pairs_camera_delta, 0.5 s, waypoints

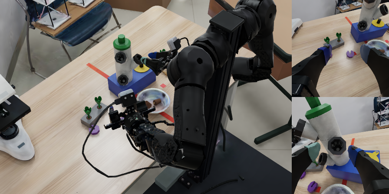R 3 -145 1387, -91 -28 31, 41 -40 82, 52. L -82 26 1206, -41 -43 80, 90 -32 29, 52. Camera 1126, 0 -67 -74

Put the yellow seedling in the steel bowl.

R: position x=+15 y=+1 z=-7 rotation rx=+0.2 ry=+0.2 rz=+0.2 grip=+1 | L: position x=+0 y=+0 z=+0 rotation rx=+0.0 ry=+0.0 rz=+0.1 grip=+1
